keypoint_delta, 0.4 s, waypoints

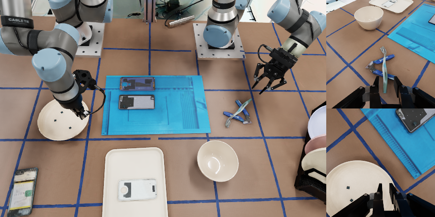R -269 747 366, 0 100 0, 82 0 -58, 17. L 441 706 488, -45 77 -45, -68 3 73, 33. Camera 814, 6 88 48, 100 -7 0

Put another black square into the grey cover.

R445503471508500503492500499 L500500500
